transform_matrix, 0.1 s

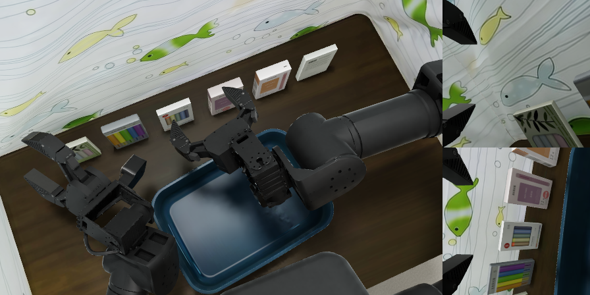R 455 -30 197, 83 15 -54, -22 97 -6, 108. L 477 301 215, 80 60 -3, -35 42 -84, 97. Camera 161 37 1032, 23 -9 -97, -37 -93 0
right matrix: -0.515 -0.218 0.829 0.455 -0.167 0.974 0.152 -0.030 -0.841 -0.061 -0.538 0.197; gripper: 0.108
left matrix: 0.486 -0.352 0.800 0.477 -0.680 0.422 0.599 0.301 -0.549 -0.835 -0.034 0.215; gripper: 0.097

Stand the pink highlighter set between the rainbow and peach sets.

done
